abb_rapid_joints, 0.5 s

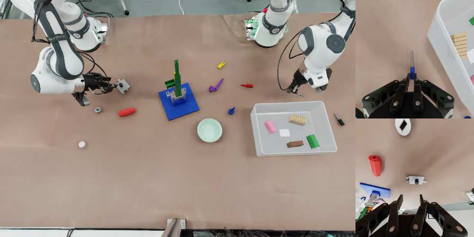R joints 47 10 -35 -141 48 115 21, 333 -314 107, -43 52 -74, -71 -70 -8, 50. L joints 2 1 7 -163 -1 165 -52, 354 585 41, -1 0 -100, 89 -46 -1, 12. Camera 871 50 1022, -35 -4 -94, 0 100 -4
T_ROB_R: MoveAbsJ [46.5,9.9,-34.7,-141.1,48.3,115.2,21.0], vmax, fine, tool0;
T_ROB_R: g_MoveTo 50.3;
T_ROB_L: MoveAbsJ [1.6,1.4,6.5,-162.7,-1.3,164.8,-51.7], vmax, fine, tool0;
T_ROB_L: g_MoveTo 12.0;

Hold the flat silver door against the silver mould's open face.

T_ROB_R: MoveAbsJ [44.4,12.4,-35.3,-143.6,53.0,114.9,17.7], vmax, fine, tool0;
T_ROB_R: g_MoveTo 50.2;
T_ROB_L: MoveAbsJ [1.5,0.5,6.5,-163.3,-0.5,165.2,-52.5], vmax, fine, tool0;
T_ROB_L: g_MoveTo 0.0;
